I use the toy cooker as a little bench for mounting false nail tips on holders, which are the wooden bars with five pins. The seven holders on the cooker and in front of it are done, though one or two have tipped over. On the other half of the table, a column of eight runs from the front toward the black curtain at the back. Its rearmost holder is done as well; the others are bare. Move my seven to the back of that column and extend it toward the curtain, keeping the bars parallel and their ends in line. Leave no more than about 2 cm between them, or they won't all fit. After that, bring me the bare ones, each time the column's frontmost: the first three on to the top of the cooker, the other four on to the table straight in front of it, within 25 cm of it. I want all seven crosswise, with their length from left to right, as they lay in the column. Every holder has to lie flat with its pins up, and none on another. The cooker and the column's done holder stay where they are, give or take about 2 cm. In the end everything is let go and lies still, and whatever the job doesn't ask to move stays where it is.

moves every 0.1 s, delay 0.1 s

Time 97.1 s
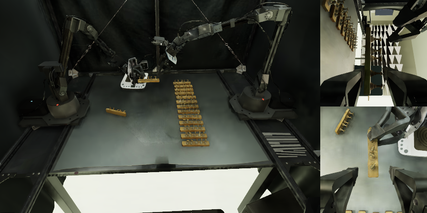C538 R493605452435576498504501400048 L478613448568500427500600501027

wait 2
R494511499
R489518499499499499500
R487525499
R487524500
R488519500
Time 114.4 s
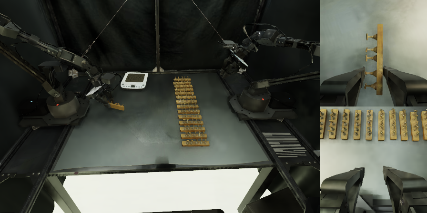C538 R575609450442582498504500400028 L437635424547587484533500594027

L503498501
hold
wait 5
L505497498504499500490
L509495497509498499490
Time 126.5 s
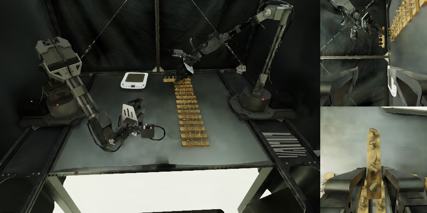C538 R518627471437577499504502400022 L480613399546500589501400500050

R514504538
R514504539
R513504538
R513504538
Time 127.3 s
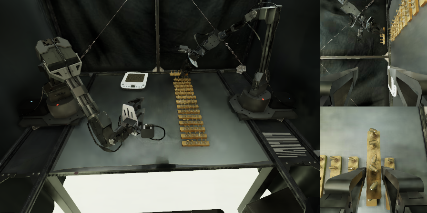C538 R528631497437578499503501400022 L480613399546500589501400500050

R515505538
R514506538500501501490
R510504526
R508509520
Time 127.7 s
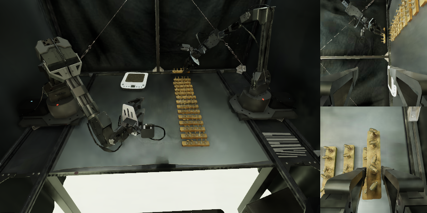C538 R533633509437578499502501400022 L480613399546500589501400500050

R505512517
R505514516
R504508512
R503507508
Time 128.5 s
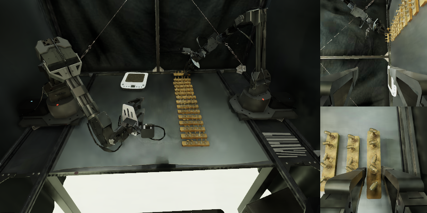C538 R535642515437578499503501400022 L480613399546500589501400500050

R501506503
R501507503
R501508502
R502505502
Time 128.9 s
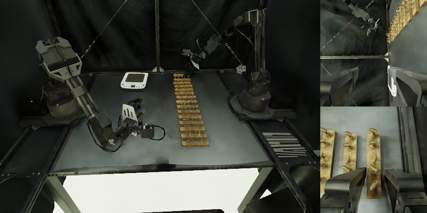C538 R535644515437578499503501400022 L480613399546500589501400500050

R502502502
R502500501
R502500501
R502500501
hold
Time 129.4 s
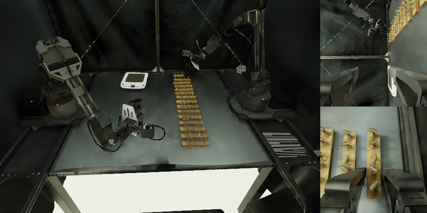C538 R535645515437578500503501400022 L480613399546500589501400500050

hold
hold
hold
hold
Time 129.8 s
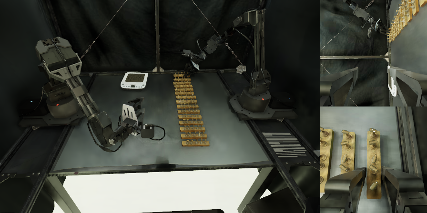C538 R535645516436577500502501400022 L480613399546500589501400500050

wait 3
R500504500 L509501496492500501481
R499507499499501500490 L518500491484500501481
R499506499 L524503488478499500489
R499503500 L527503488476498499500
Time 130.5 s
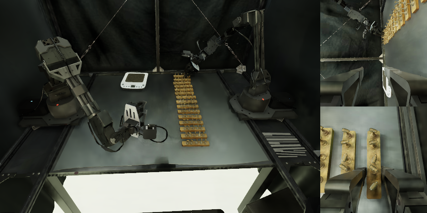C538 R535646515436577499501500400022 L483615396547510588502401510032

R500502499500500500514 L528504489476498499500
R500502499500500500506 L529504490476498499500
R500490499 L529505489475499499500
R500479499 L529505488475499499500
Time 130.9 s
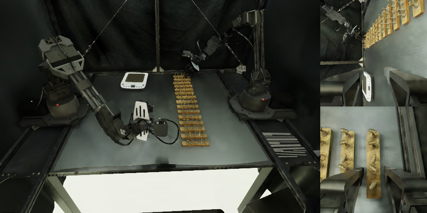C538 R535646516436577499501500400029 L492619392545534583502407537032

R505467500 L529504487475499499500
R509460503 L529504487476499499500
R519462505 L529505487476499500500
R527467506 L530506487476499500500
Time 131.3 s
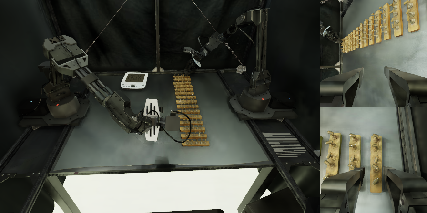C538 R538638514437577498502498400027 L501622386545556570501421561032

R531474505 L530508487476499500500
R531478503 L530509487476499499500
R526482502 L530508487476499499500
R522484502 L531508487476499500500
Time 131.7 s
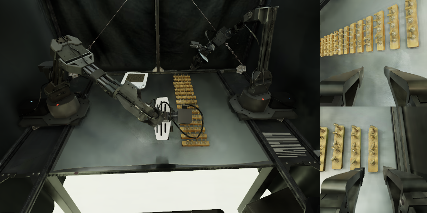C538 R547632516437577498501498400027 L509625382544571555500439579032

R517487502 L531507486476499500500
R513488501 L531507487476499499500
R507491501 L531505487476499498500
R503493501 L529504487478500498500
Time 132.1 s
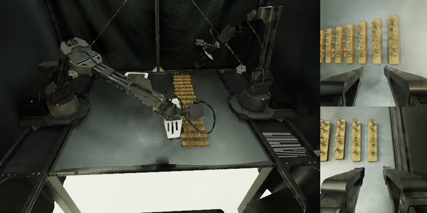C538 R554629516436577498501498400027 L519630376542585531500466594032

R501494501 L523501491484499498500
R500494501 L519500492487499498500
R500494501 L518499493488500498500
R500494501 L517498493489500498500
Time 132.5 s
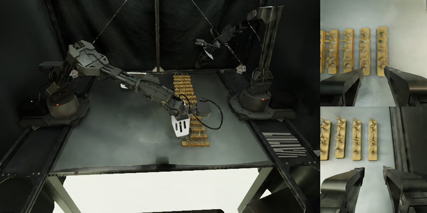C538 R554628516436577498501499400027 L526633373542589515498484599032

R500496501 L516496497490500498500
R500498501 L513495499493500498500
L512496498493500498500
L512496498494500497500
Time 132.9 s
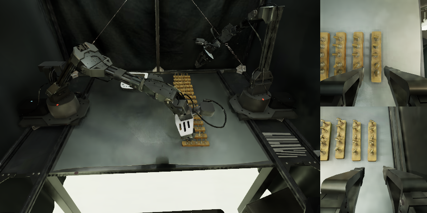C538 R554627516436577499501500400027 L529635371542591507498493600032

L512497498493500497500
L512497498494500497500
L511495501496500497500
L509493502497500497500
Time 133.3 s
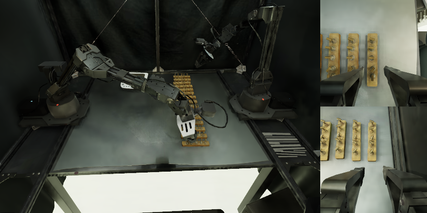C538 R554627516436577499501500400027 L530636370542591502498499600032

L508491502498500497500
L507492502
L507492502
L507492502
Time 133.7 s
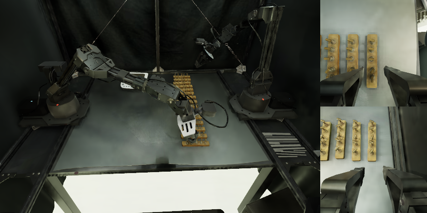C538 R554627516436577499501500400027 L531636369542591501498500600032

L505493502
L503495502
L502496501
L501496499
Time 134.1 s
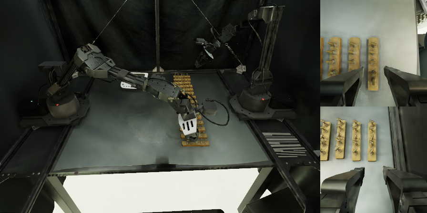C538 R554627516436577499501500400027 L532636370543590501498500600032

L501497499
L500497500
hold
L500497500
L500497500
L500497500
L500497500
L500497500
hold
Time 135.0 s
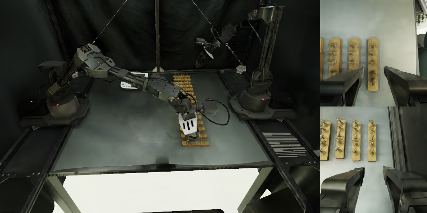C538 R554627516436577499501500400027 L532635370544590500498501600032

hold
hold
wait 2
L500516500
L500530500
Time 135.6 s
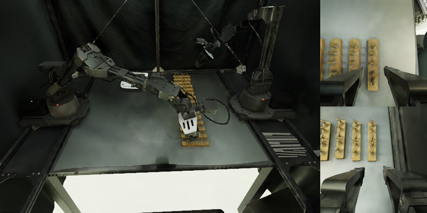C538 R554627516436577499501500400027 L533635370545590500498501600032

L499537500
L497541501
L495536502501499504500
L495529502501499504500
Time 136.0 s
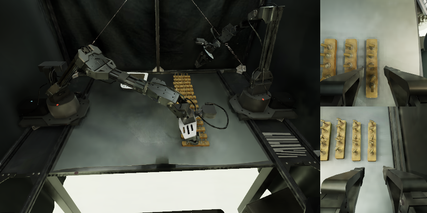C538 R554627516436577499501500400027 L534641370546589499499502600032

L496522502501499503500
L496518502
L496518502501500503500
L496517502501500503500
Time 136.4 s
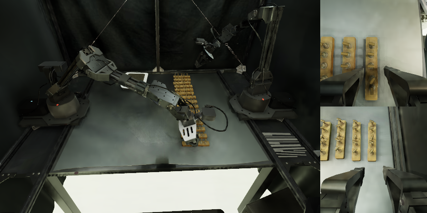C538 R554627516436577499501500400027 L534643369546589499499502600032

L496517502501499503500
L496517503501499503500
L497512502
L497508501
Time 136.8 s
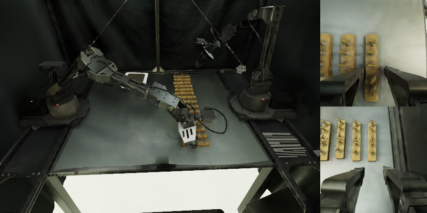C538 R554627516436577499501500400027 L533646370545589500498501600032

L498503500
L499503500
L499503500501500501468
L499503500501500501468
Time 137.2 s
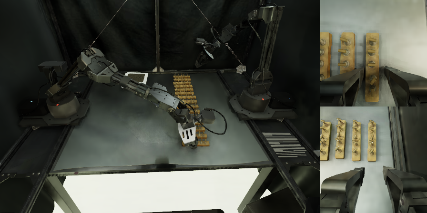C538 R554627516436577499501500400027 L533646370544590500498501600027

L499503501501500501479
L499503501500500500479
L499502501500500500479
L499488501
L499474501
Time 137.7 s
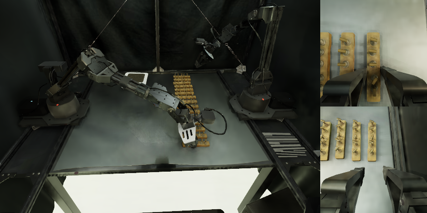C538 R554627516436577499501500400027 L533646370544590500498501600022

L499465501
L503455499
L506458497499501496490
L507466497498501496490
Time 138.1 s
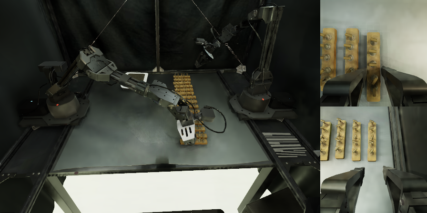C538 R554627516436577499501500400027 L530643371540592502497499600022

L507473496498501496490
L507476497498501496490
L507478497498501495490
L507479497498500495490
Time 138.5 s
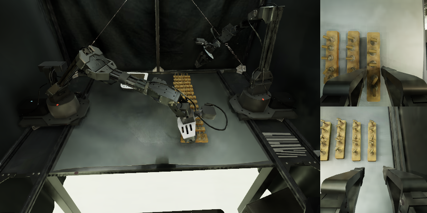C538 R554627516436577499501500400027 L531640371540592502498499600022

L506481498499500496490
L503488499
L501493499
L500497499
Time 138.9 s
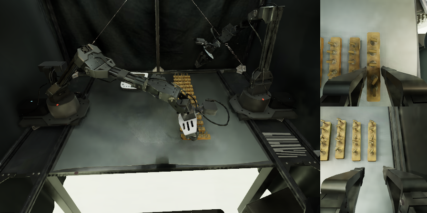C538 R554627516436577499501500400027 L532635370543590501498500600022

hold
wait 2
L495499511
L489499521
L484501531
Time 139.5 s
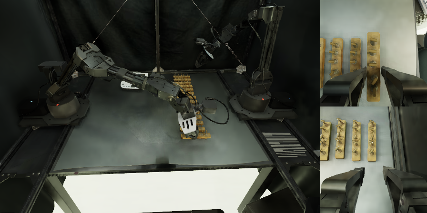C538 R554627516436577499501500400027 L531634371544590500498500600022

L481503538
L480505540
L479506538
L478507537
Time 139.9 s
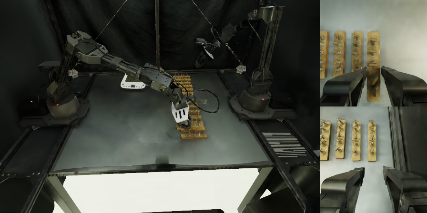C538 R554627516436577499501500400027 L526632383545589500498501600022

L478507536
L477508537
L478508537
L478509537
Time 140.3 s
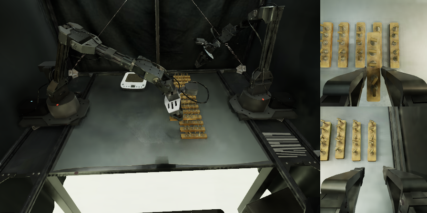C538 R554627516436577499501500400027 L519631395546589500498500600022

L477509536
L476510536
L476510536
L477510536
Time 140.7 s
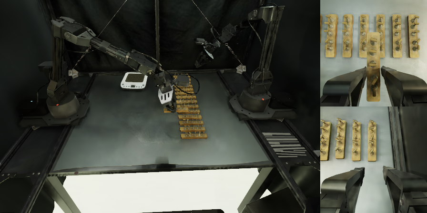C538 R554627516436577499501500400027 L513629407546589501499500600022

L477510536
L476510535
L476511535499500503490
L476512536499499503490
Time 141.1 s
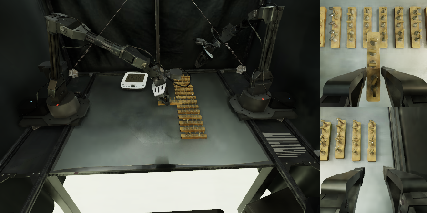C538 R554627516436577499501500400027 L506628420546589501499500600022

L476512536499499503490
L475512535499499504490
L475512534499499504490
L475512534499499504490
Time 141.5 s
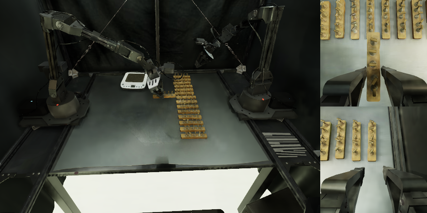C538 R554627516436577499501500400027 L500627432547588501499499600022

L475513533499499504490
L475513533499499504490
L475513533498499504490
L474514533498499504490
